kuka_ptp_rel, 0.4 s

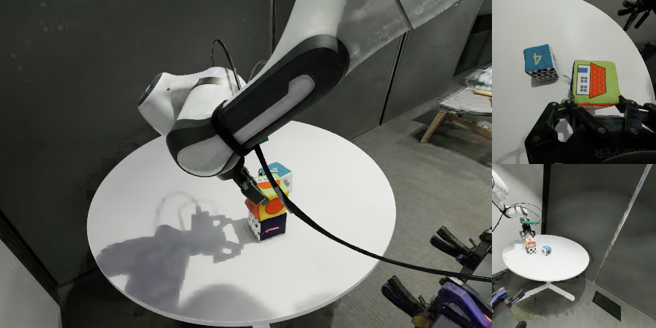R joints 35 49 -5 -78 -20 101 -35, 585 242 138, -13 -54 -83, -97 25 -1, 71. Camera 197 529 549, 69 -45 -56, -57 -82 -5

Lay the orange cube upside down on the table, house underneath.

PTP_REL {A1 -10.04, A2 -14.17, A3 2.24, A4 -21.87, A5 5.53, A6 21.21, A7 -11.58}
GRIP(31.5)
